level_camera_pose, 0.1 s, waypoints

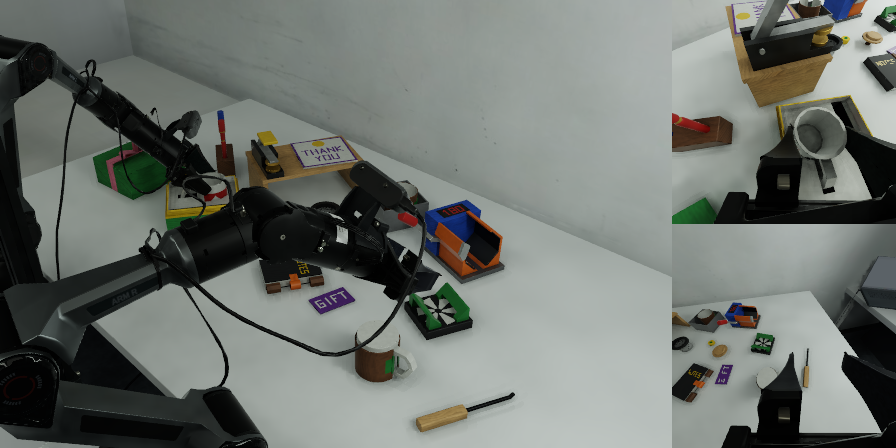R 86 473 642, 71 56 43, 53 -1 -85, 62. L -269 666 1200, 71 70 0, 1 -1 -100, 62. Camera 738, 0 54 84, 100 1 0
R522618411571556543553499415062 L433667550571570500501499400062

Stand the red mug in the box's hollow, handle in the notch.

R522618411570556543553499415063 L432667549570571500501499400077
